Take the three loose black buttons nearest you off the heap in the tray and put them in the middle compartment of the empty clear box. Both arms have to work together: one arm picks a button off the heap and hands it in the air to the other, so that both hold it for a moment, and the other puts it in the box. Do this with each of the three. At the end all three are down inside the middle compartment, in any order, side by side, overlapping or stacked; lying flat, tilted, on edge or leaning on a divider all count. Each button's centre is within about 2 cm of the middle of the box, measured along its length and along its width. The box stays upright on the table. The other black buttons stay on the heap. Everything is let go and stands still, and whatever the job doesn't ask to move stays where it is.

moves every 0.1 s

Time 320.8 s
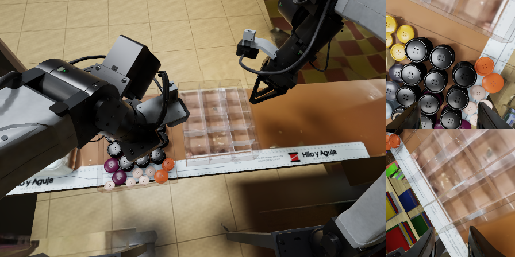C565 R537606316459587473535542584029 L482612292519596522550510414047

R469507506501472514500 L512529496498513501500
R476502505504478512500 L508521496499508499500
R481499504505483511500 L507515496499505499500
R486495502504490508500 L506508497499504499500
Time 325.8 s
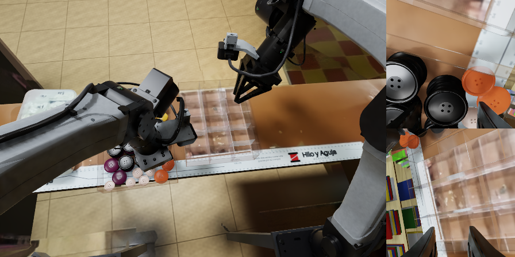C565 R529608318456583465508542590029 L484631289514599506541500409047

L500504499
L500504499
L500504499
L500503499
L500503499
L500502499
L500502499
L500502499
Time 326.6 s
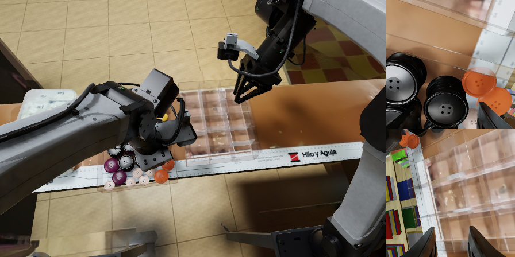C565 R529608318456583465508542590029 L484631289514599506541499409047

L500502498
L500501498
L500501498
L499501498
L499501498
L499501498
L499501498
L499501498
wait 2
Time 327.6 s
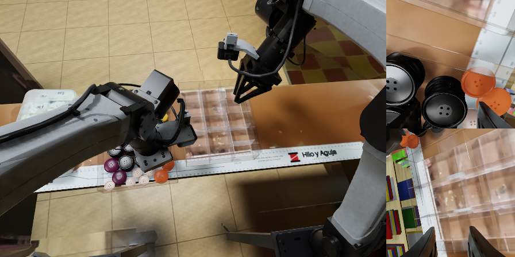C565 R529608318456583465508542590029 L484632289514599505541499409047

hold
hold
L499500502500500500480
L499500504500500500480
L499500504500500500491
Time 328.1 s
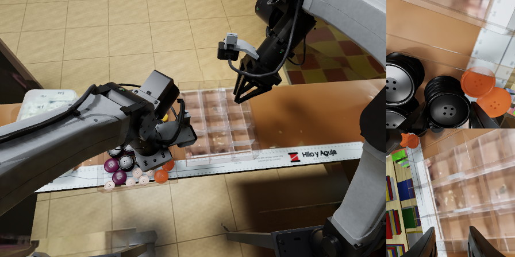C565 R529608318456583465508542590029 L484632289514599505541499409035

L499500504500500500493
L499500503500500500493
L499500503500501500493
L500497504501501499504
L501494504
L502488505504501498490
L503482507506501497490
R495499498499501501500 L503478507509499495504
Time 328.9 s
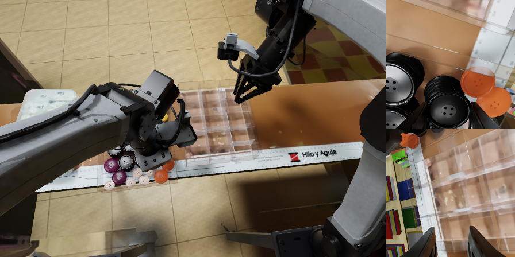C565 R529608318456583465508542590029 L484631289514599506541500409034

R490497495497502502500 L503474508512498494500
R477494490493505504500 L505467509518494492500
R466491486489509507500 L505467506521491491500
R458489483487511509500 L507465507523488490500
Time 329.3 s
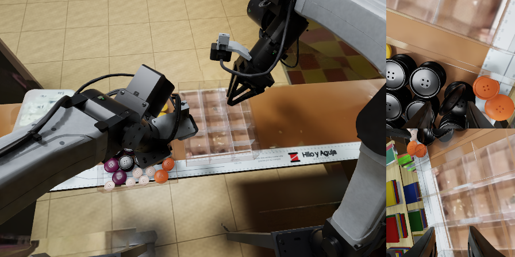C565 R523607315454580462510547588029 L487622293522594527546514412029

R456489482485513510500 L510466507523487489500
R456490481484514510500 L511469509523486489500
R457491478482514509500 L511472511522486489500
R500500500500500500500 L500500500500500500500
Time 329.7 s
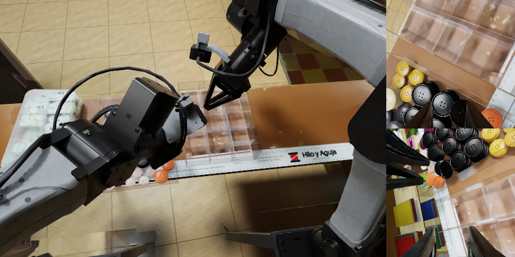C565 R511606310445572459515557581029 L492614296530581550556528422028

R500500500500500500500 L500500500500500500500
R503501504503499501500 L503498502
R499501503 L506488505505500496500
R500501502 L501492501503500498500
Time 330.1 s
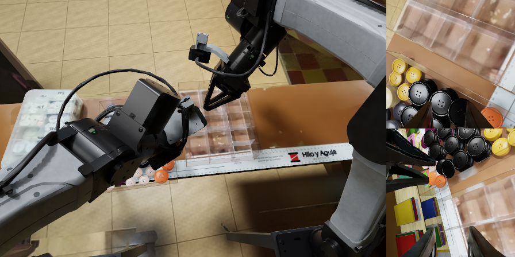C565 R511606310446573459514557581029 L492615297528583549555528421028

L501492501503500498500
L496499499502500499517
R500501502 L492505498501500501517
L492506496500500501509
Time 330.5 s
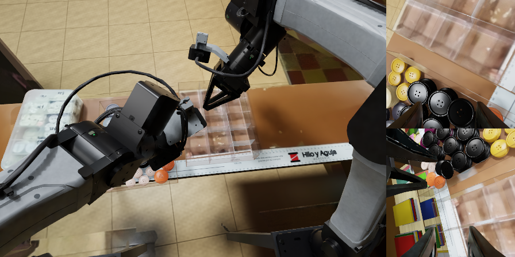C565 R511606311445573459514556582029 L492617296528583549555528421044

L493507497500500502500
L493507499
L493509499500499502500
L492510498500499503500
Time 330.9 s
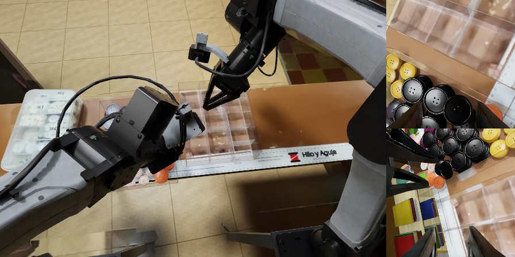C565 R511606311445573459514556582029 L491619295528583548554528421045

L492510499500499503500
L493509499500499503500
L494510500499499504500
L495511500499499504500
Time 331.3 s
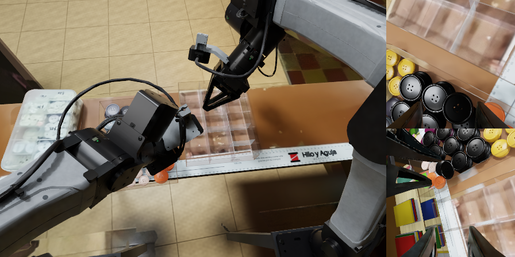C565 R511606310445573459514557581029 L490620295526584548555528421045

L495510500499500504500
L496506500
L497504499
L497503499
L497503499
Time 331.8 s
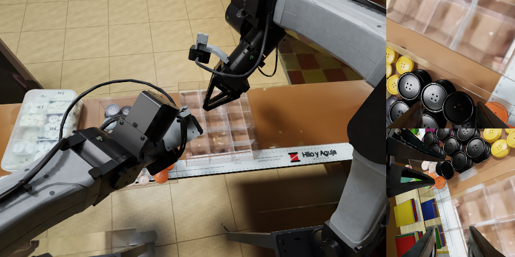C565 R511606311445573459514557581029 L490622295524585548554529421045

L498503499
L498502500
hold
hold
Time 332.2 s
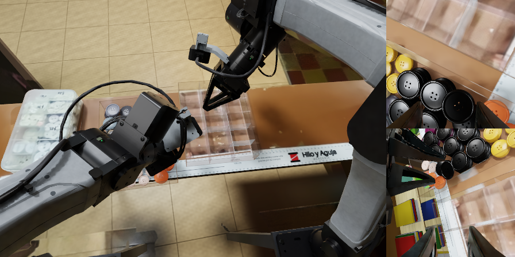C565 R511606311445573459514557581029 L489623295523585547553530421045

hold
L499504500499499501500
L498507500
L498507500
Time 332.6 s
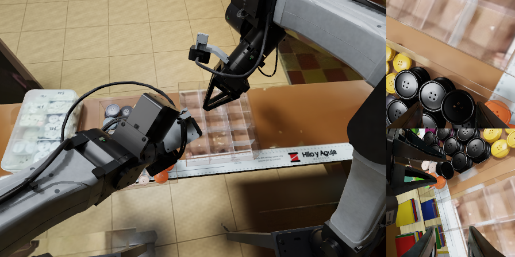C565 R511606311445573459514557581029 L489624295523585547553530421045

L498507500498499501500
L498507500498499502500
L498508500498499502500
L498504501
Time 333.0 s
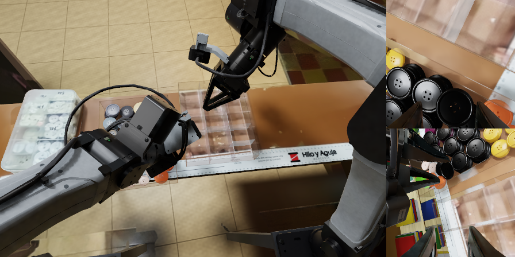C565 R511606311445573459514557581029 L488627295520587545553529420045

L499503501499499501500
L499503501499499502500
L499502501
hold
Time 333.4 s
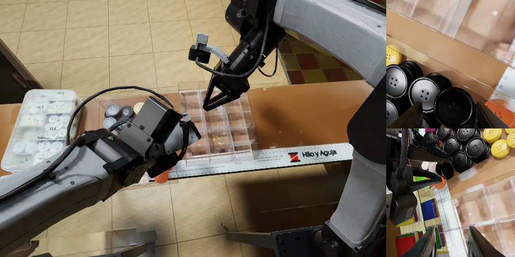C565 R511606311445573459514557581029 L488629294518588544553529420045

L501497501
L501497501
L502497501
L502497501
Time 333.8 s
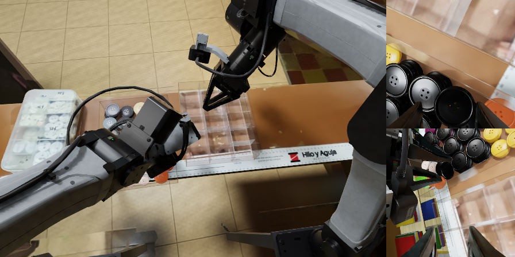C565 R511606311445573459514557581029 L487629294518588544552529420045

L502497502
L502496502
L502496502
L502496503
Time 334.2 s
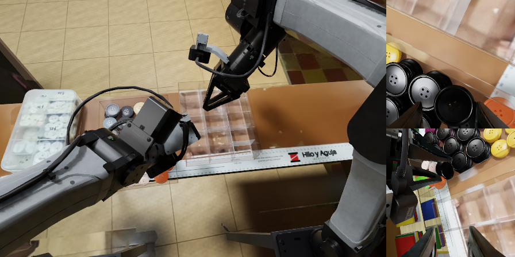C565 R511606311445573459514557581029 L487629294518588544552529420045

L502497503
L501498501
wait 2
L500502500
L501504499499499500500
L500507498498499501500
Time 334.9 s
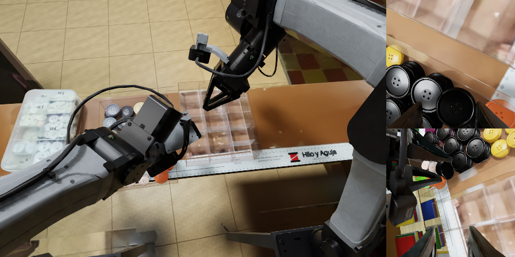C565 R511606311445573459514557581029 L488629295518588544553529420045

L499509498497499501500
L499508499
L499507499498500501500
L500504499
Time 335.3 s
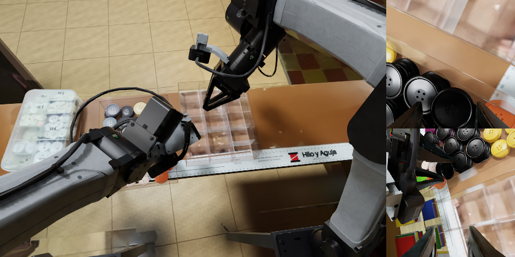C565 R511606311445573459514557581029 L487631294516589542553528420045

L501503499
hold
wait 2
L502501500
L502501500500500500483
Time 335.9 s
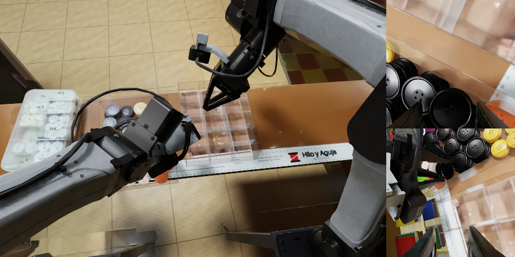C565 R511606311445573459514557581029 L487631294516590541553528420041

L501501500500500500483
L501500499500500500491
L501500499500500500493
L501500499500500500493
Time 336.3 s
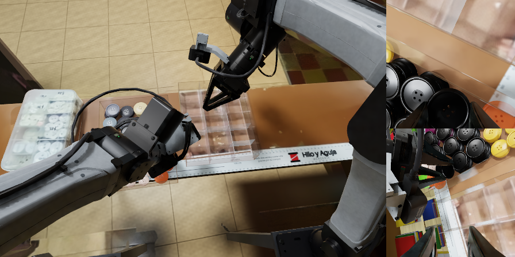C565 R511606311445573459514557581029 L487631294516590541553528420035

L501500500500500500493
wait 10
L500498500501500499490
L501495500
L500489500
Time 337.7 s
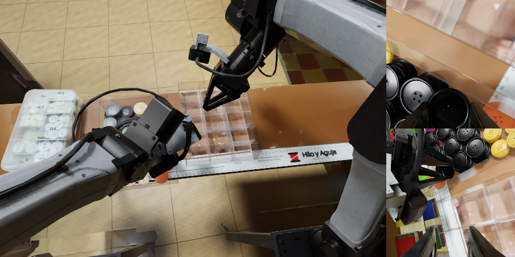C565 R511606311445573459514557581029 L488631294516590541553528420035

L500482500501500499504
L500473501
L501464503503500497490
R498499498499501500500 L503465504508500494490
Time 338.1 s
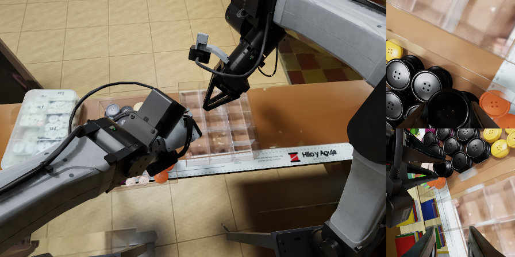C565 R511606311445573459514557581029 L487625294515590541553527420035

R495498497497502501500 L504469505511500491490
R490495494495504502500 L505473505516499487504
R484492490492506504500 L504478502518499484500
R481491488490507505500 L503484498518499483490
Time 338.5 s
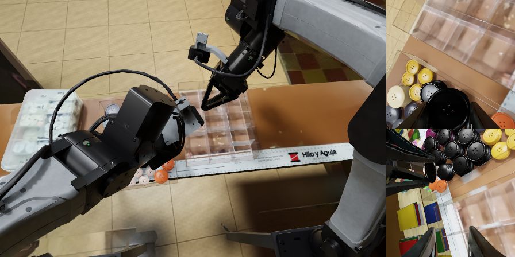C565 R509606310442570459516560579029 L491613299529575560559535427035

R478489485489508505500 L505487498518499483490
R477490484489508505500 L507490498518499483504
R478491483488508505500 L507494499517499484500
R483493486489507504500 L502500497513499488490
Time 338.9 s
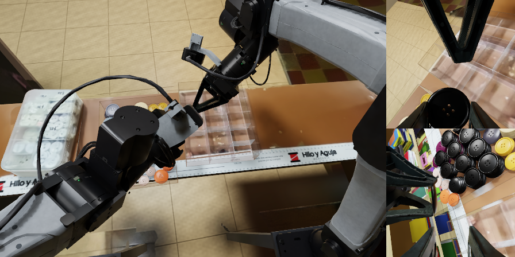C565 R504605307436564458519566572029 L496606301543548576568539437035

R487495488490505503500 L499505496509499491490
R490495491493503502500 L496509494504499496504
R492495493495502502500 L495511494
R493495494497501502500 L495512494498500501490
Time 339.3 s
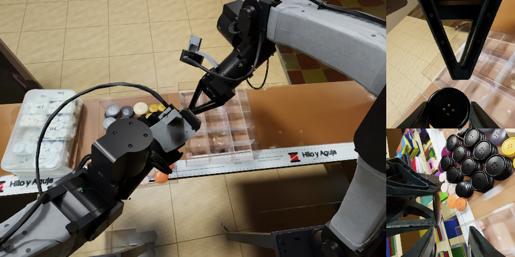C565 R502605306433561457521571568029 L496605301545540580571539440035

R495495495 L496509495
R495495495 L496509495498500501504
R495495495 L496509495
R496496495 L496507496499500501490
